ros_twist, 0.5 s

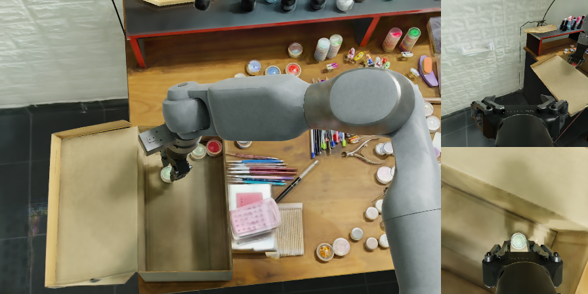R 450 117 20, -7 23 -97, 96 29 0, 34. L 296 595 266, 72 -37 -59, -46 -89 -1, 102. Camera 94 63 1201, 32 -6 -95, -18 -98 0

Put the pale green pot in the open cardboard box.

right_twist: {linear: {x: 0.002, y: 0.001, z: 0.007}, angular: {x: 0.00, y: 0.00, z: 0.00}}
right_gripper: {position: 0.048}
left_twist: {linear: {x: 0.000, y: 0.000, z: 0.000}, angular: {x: 0.00, y: 0.00, z: 0.00}}
left_gripper: {position: 0.102}
